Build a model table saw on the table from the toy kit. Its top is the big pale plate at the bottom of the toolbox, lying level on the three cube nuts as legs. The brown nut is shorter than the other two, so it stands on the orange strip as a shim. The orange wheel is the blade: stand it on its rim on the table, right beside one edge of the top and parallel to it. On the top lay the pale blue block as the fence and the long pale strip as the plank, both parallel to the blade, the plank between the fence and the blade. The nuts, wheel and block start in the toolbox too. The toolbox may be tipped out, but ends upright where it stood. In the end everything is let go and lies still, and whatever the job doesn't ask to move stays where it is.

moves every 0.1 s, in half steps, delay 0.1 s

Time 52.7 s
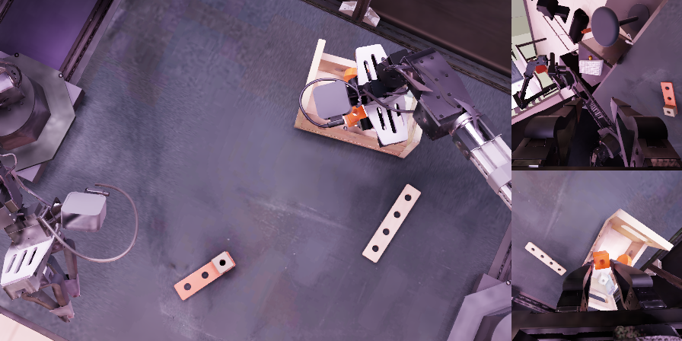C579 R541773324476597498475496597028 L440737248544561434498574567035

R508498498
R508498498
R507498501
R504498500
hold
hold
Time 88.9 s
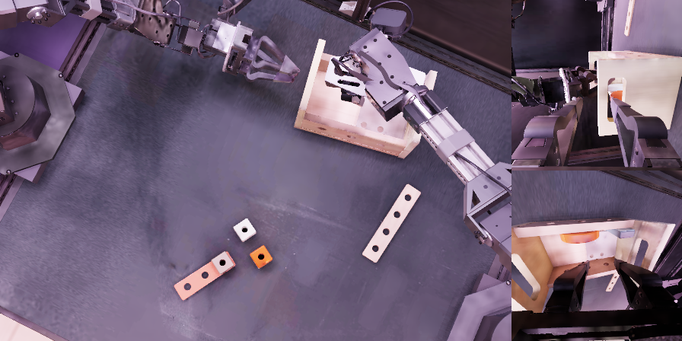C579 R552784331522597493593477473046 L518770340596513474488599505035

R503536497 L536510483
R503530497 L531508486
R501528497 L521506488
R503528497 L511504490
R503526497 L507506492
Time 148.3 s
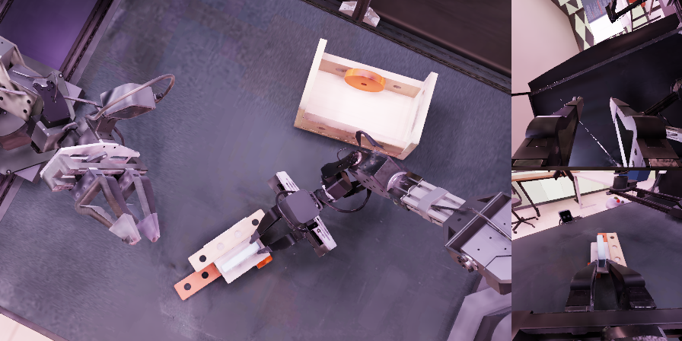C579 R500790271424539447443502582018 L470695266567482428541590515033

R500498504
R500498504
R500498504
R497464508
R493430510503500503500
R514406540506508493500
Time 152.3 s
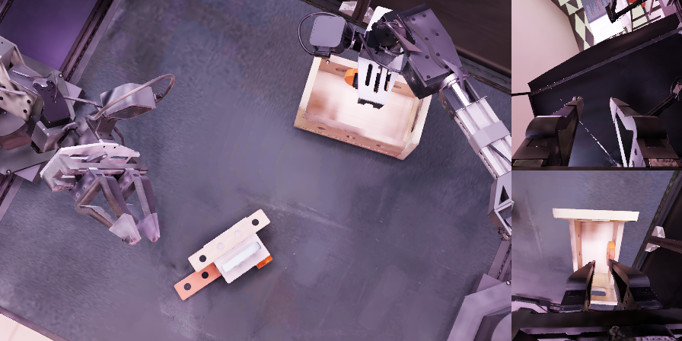C579 R545774340485599499525505597023 L470695266567482428541590515033

R521506521504506489500
R509506509
R507506506
R504506505
R503506503
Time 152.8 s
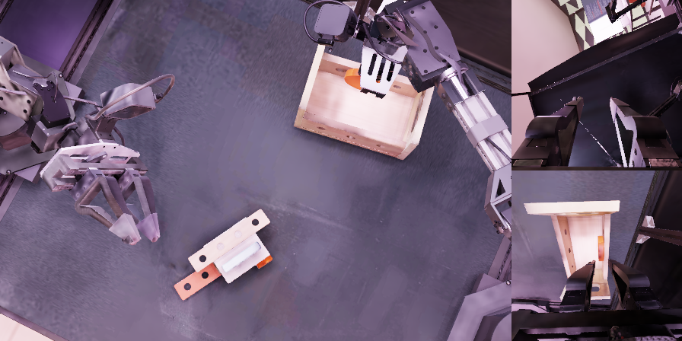C579 R548774344491600502530501596023 L470695266567482428541590515033

R505506502
R503506501
R503504501
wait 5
R501514497
R503526497
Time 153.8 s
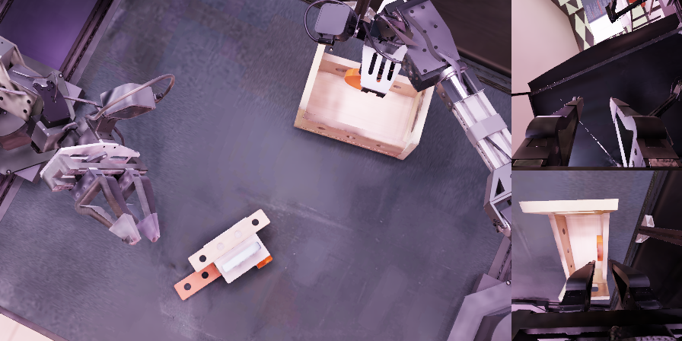C579 R548775344492600502530500596023 L470695266567482428541590515033

R502534495
R504538494
R506538493
R506538493497500499500
R506534493
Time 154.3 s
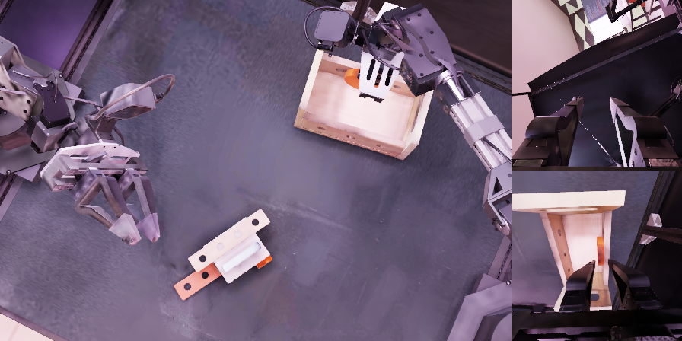C579 R549781344492600503530500595023 L470695266567482428541590515033

R502528495
R502524495
R502514495
R502508495
R500502500
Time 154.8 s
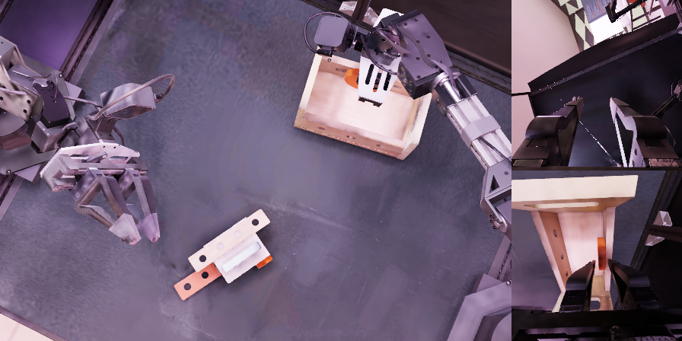C579 R549785344492600502530500595023 L470695266567482428541590515033

R498500501
R498500501500498500483
R498498501500498500483
R498500501500498500492
R500500500500498500493
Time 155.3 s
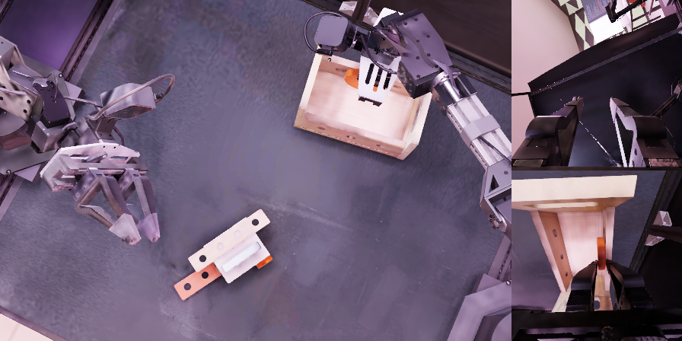C579 R549785344492600502530501595013 L470695266567482428541590515033

R497500499500498500493
R498500501500498500493
R499470503
R497438503503500501490
R495416504
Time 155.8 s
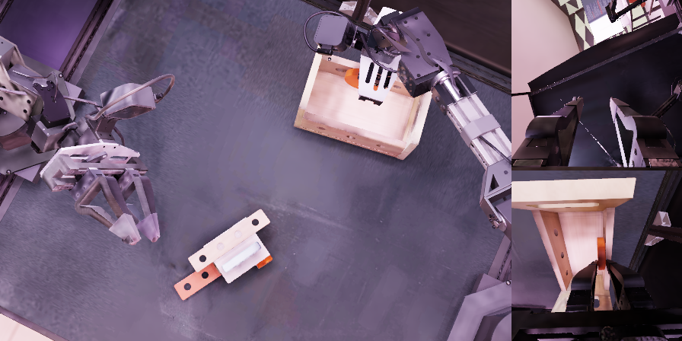C579 R549784344493600501530501595013 L470695266567482428541590515033

R496404506506500504490
R474400477502488510490
R450402444500476513490
R441412444500474515490
R441420450502476514490
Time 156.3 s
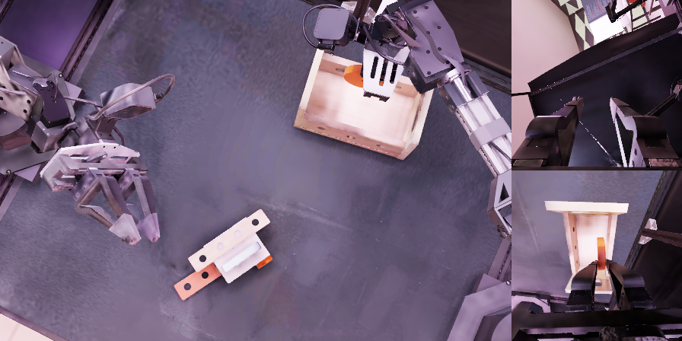C579 R546769339489599499522504597013 L470695266567482428541590515033

R451428461504480514490
R455426466504482514490
R442416452503476516490
R430408435500470520490
R446430450500478515490
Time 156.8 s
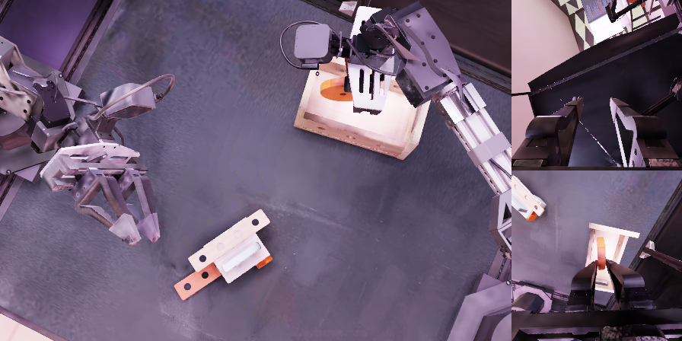C579 R535756330481598495505506600013 L470695266567482428541590515033

R469454472502488510490
R491474491503496505490
R497478497
R497478499
R497478499
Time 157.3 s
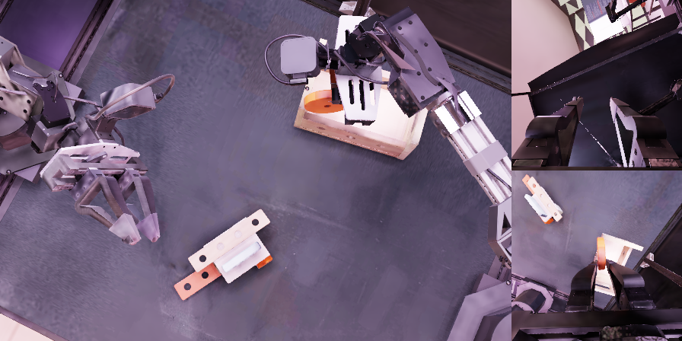C579 R530751325477597493497507600013 L470695266567482428541590515033

R497484499
R497492499
hold
hold
hold
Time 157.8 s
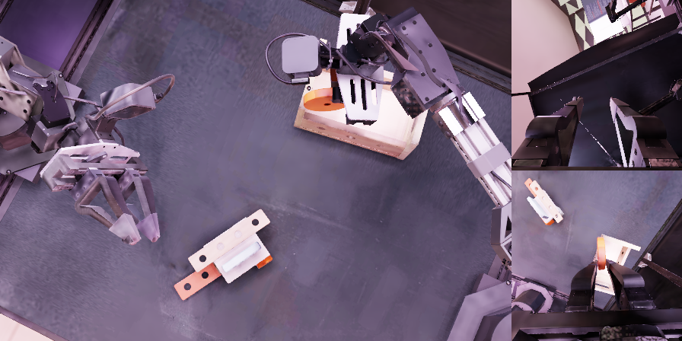C579 R529749325476597494497505600013 L470695266567482428541590515033

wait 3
R475512485499492503490
R417542446498470514490
R349582385497444526490
R305616322493428532490
R364590360491452519490
R386596350489458518490
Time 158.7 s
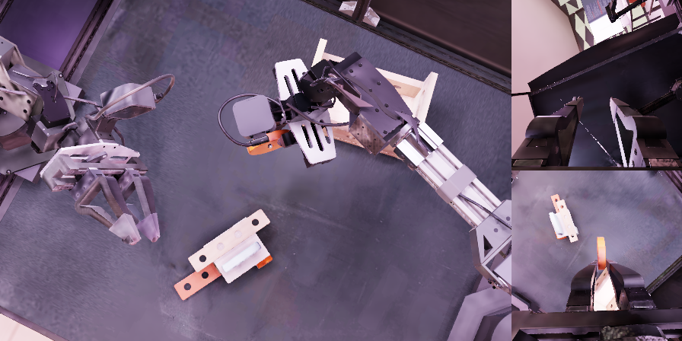C579 R505758307463592485464501593013 L470695266567482428541590515033

R407598358491462518490
R425590372491468513490
R460560413493482503490
R492540464495496498490
R506530495496502495490
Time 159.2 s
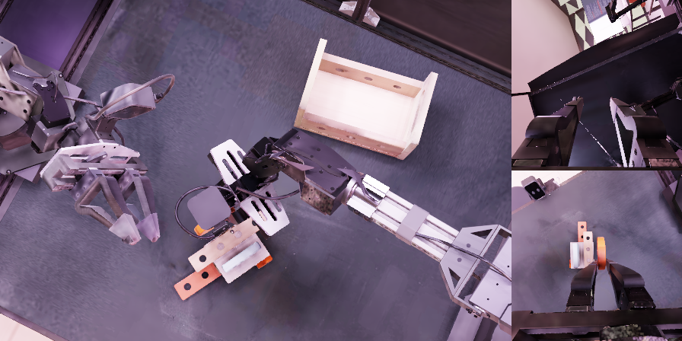C579 R487770283457586473443497582013 L470695266567482428541590515033

R507526497496502495490
R509524496495500494490
R507524497496500495490
R507518497
R505512497
